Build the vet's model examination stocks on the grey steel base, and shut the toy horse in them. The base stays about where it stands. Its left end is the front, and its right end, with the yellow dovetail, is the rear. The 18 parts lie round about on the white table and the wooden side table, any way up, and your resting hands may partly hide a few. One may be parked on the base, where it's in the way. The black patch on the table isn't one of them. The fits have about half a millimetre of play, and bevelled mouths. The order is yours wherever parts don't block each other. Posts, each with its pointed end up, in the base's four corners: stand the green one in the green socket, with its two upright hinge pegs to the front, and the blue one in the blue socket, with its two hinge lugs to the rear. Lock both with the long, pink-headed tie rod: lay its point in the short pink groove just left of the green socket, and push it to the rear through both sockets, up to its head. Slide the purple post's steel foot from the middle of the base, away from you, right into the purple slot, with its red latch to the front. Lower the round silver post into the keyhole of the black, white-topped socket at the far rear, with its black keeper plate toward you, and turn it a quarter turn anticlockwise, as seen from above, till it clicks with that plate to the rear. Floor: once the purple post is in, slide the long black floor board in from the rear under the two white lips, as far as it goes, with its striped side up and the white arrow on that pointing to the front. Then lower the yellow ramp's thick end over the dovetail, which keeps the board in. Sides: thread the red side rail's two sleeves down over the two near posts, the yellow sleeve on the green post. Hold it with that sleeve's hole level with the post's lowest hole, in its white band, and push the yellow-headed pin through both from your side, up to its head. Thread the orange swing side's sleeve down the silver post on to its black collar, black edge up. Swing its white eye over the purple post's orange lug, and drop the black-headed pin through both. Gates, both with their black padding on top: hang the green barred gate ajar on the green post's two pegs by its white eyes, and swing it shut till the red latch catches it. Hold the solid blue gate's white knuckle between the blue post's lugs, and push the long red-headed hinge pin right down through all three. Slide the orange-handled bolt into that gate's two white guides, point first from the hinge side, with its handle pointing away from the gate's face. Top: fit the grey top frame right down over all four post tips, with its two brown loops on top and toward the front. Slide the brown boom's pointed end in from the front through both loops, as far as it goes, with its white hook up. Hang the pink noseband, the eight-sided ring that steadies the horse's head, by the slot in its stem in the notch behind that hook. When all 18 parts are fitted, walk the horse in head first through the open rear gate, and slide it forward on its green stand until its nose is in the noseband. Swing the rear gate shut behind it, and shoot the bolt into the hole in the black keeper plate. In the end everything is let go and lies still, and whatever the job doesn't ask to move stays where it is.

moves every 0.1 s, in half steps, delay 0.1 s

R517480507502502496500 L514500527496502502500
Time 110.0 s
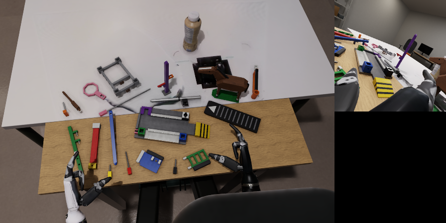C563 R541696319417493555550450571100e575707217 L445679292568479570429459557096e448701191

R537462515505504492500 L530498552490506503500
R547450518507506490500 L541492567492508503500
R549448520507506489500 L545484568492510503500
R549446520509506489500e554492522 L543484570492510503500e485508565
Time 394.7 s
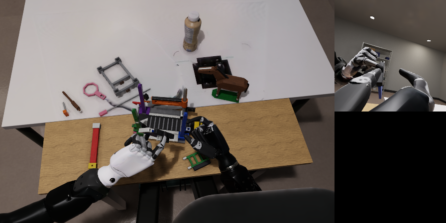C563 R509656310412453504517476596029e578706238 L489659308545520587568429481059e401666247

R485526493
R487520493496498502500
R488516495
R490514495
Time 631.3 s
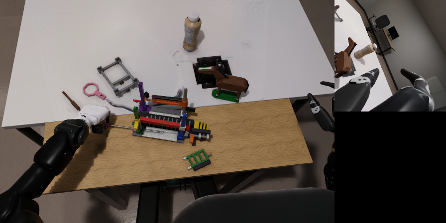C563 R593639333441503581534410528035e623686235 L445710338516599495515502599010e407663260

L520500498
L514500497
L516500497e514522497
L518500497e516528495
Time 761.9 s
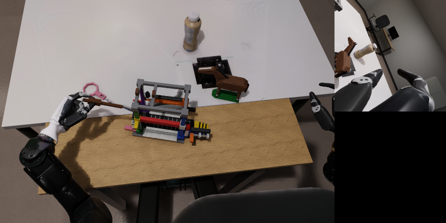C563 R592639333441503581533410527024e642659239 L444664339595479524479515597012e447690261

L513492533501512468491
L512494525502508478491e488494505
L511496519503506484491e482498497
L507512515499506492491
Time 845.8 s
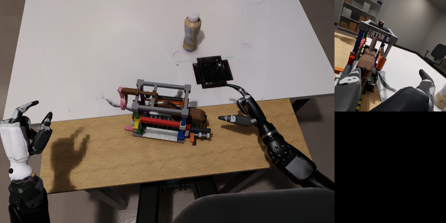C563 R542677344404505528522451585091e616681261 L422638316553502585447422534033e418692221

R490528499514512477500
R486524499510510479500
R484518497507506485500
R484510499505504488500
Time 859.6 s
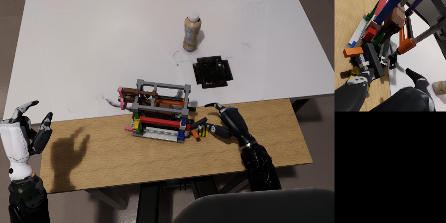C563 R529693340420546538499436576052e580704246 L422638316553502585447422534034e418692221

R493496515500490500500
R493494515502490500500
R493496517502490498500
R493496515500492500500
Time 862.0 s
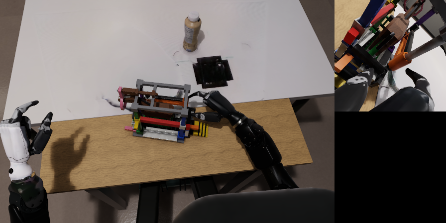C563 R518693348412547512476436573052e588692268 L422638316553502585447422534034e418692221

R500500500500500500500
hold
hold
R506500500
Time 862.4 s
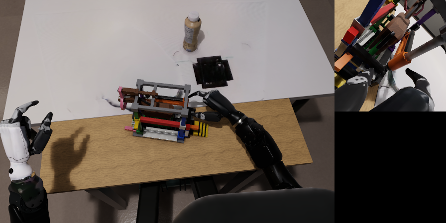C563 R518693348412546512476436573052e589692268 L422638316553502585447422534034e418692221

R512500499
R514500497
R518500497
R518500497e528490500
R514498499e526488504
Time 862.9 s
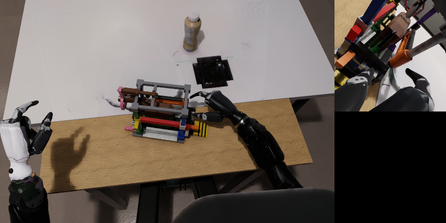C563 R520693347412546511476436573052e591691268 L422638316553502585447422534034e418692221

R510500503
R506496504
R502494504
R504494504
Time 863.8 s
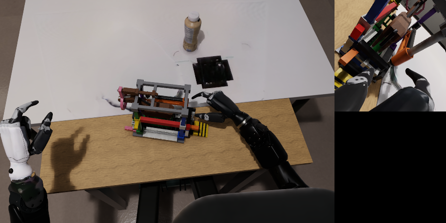C563 R522693347413547512475436572052e595690267 L422638316553502585447422534034e418692221

hold
R527514494503502488500
R551528486506504476500
R553530486504504478500
R550530480508504477500
R544530473512506471500e552490472
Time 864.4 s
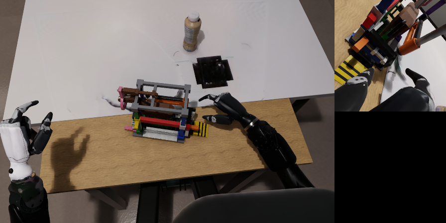C563 R529696345420557517469436570052e600689265 L422638316553502585447422534034e418692221

R533520468518508473500e549496466
R525512466522510474500
R510506455522512478500
R499508440521514482500
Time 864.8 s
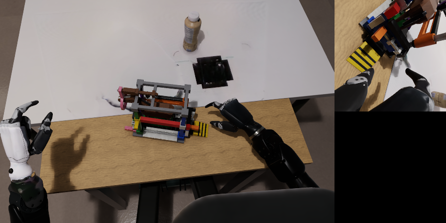C563 R534698340433567533462432563052e606690257 L422638316553502585447422534034e418692221

R491504429519518485500
R486502423515522489500
R484502443506512496500
R471502466508510499500e444542449
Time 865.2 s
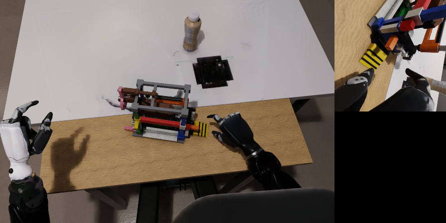C563 R533697329446567551463427557052e603697246 L422638316553502585447422534034e418692221

R465496487517520491500e415550455
R463496485508512501500
R463500491504504504500
R474500504506506498500e441522483
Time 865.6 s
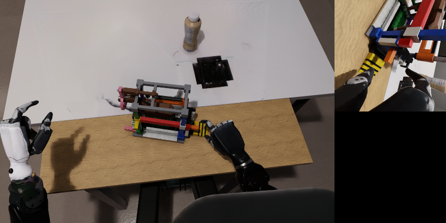C563 R529695328452564560465424554052e594702241 L422638316553502585447422534034e418692221

R470498504506504496500e433524483
R470500502502504500500
R478502502502504500500
R482502503502502498500
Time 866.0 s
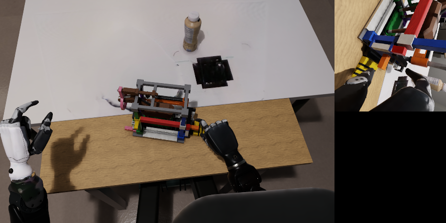C563 R524694329455562564465421551052e585705239 L422638316553502585447422534034e418692221

R484502503504502498500e457510489
R484500505504502496500e453510484
R482500503502504500500
R490502501
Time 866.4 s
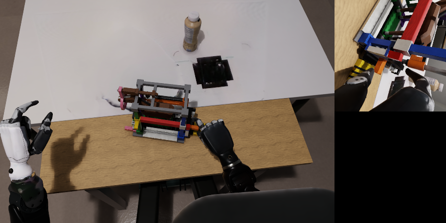C563 R521693330457560567465420549052e580706238 L422638316553502585447422534034e418692221

R496506500
R500506500
R500506500
R500506500
R500504500
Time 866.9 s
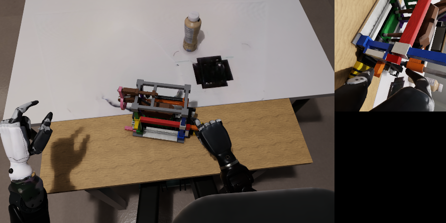C563 R520694330457560567465420549052e578706237 L422638316553502585447422534034e418692221

hold
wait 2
R502502504
R503502510
R503502512
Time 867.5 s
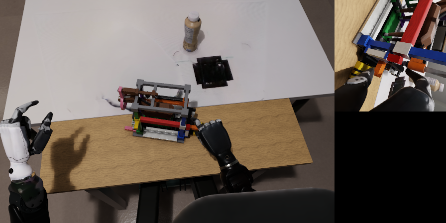C563 R521695331458561567465421550052e578706238 L422638316553502585447422534034e418692221

R501498510
R499496508
R499496508e490500503
R499496510e488500503
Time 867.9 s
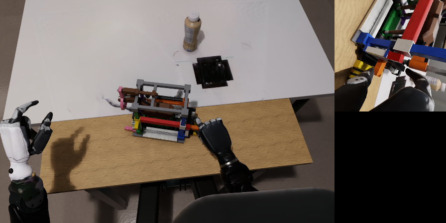C563 R521695332458561567465421550052e578706238 L422638316553502585447422534034e418692221

R499496510
R497496508
R499496508
R499496508
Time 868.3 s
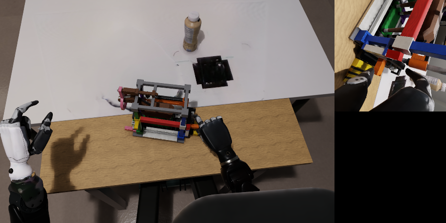C563 R522695333458561567465421550052e577706239 L422638316553502585447422534034e418692221

R499496510
R499496510
R499496510
R499494508
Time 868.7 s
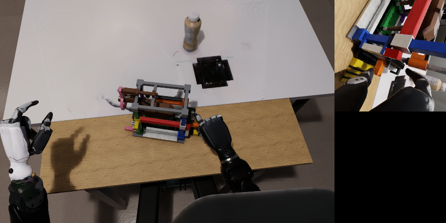C563 R522696335458561567465421550052e577706240 L422638316553502585447422534034e418692221

R499494508
R501496510
R501496510
R499496508
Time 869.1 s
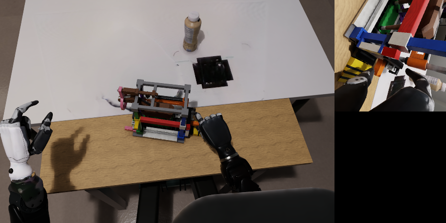C563 R522696336458561567465421550051e576706241 L422638316553502585447422534034e418692221

R500496506
R500496504
R500496504
R500496504
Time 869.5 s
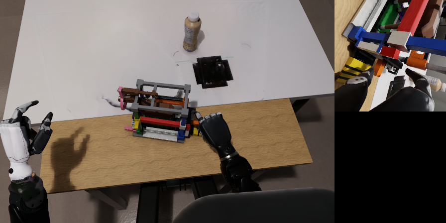C563 R522696336458561567465421550051e576705242 L422638316553502585447422534034e418692221

R500494504
R500500500
hold
R500500498
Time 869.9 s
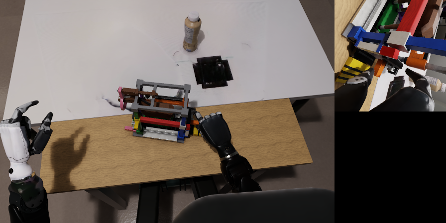C563 R521695337457561567465421550051e577705242 L422638316553502585447422534034e418692221

R502500496
R502500494
R502500496
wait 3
R501500492
R499500486
R497502482
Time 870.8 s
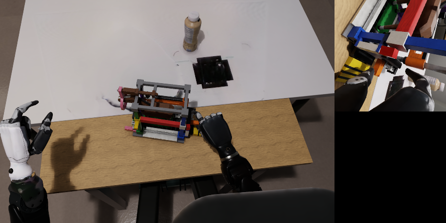C563 R522694335457560568465420549051e577706241 L422638316553502585447422534034e418692221

R495504482
R495506482
R497506488
R498506494
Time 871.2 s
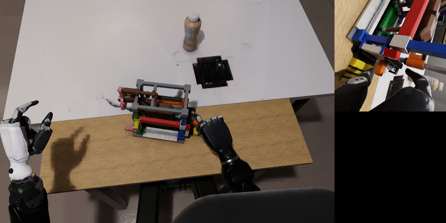C563 R522695333457560568465420549051e577706239 L422638316553502585447422534034e418692221

R498504498
R498502498
hold
hold
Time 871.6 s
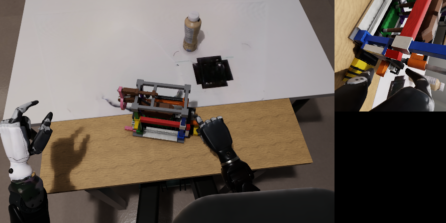C563 R522695333457560567465420549051e577706239 L422638316553502585447422534034e418692221

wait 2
R504484500
R508466499
R507462515504504500500
R504464530508508501500
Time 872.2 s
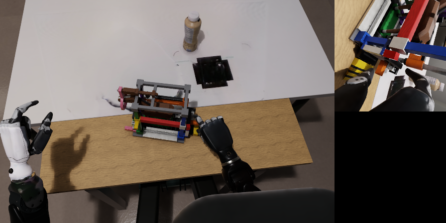C563 R522691332458561567465421550051e576706240 L422638316553502585447422534034e418692221

R499482542510510499500
R493494544510508499500
R493500540508508501500
R496496526506504500500e471500510
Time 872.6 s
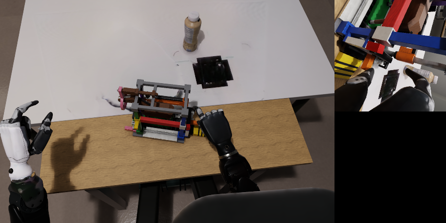C563 R522690340464557574467418547051e573705244 L422638316553502585447422534034e418692221

R494498520504504500500e471500506
R492502519504504502500
R490504519
R495502518504502500500
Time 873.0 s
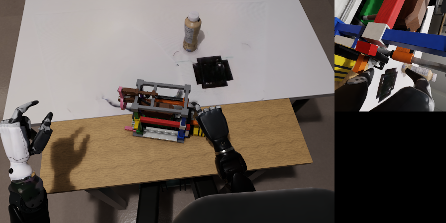C563 R521691343465556575468418547051e569705245 L422638316553502585447422534034e418692221

R497500518506504500500
R497498512
R497500512
R497500514504502500500
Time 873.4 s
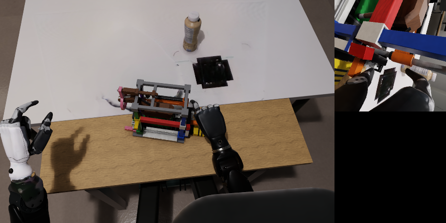C563 R520692345466555577469417546051e568705246 L422638316553502585447422534034e418692221

R499500510e482500501
R500498506e484500499
R498496502
hold
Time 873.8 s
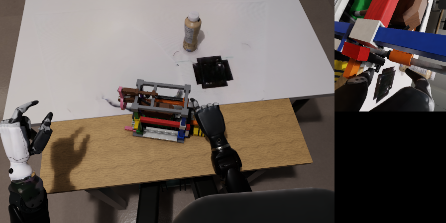C563 R520692347467554578469416545051e566705246 L422638316553502585447422534035e418692221

hold
hold
R500498504
R500500504498500500500
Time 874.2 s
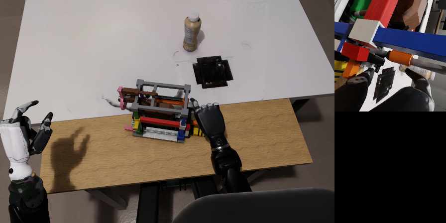C563 R520692347467554578469416545051e566705246 L422638316553502585447422534035e418692221

R500500506
R499498510
R499500510
R499500510
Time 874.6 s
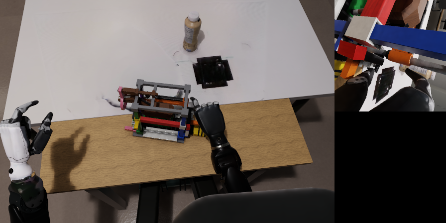C563 R520692348468554578469416545051e566704247 L422638316553502585447422534035e418692221

R501500508
R501498508
R501498508
R501498510
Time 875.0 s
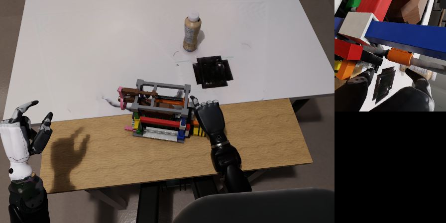C563 R520692350467554577469417546051e565704248 L422638316553502585447422534035e418692221

R500498506
R500500500
hold
hold
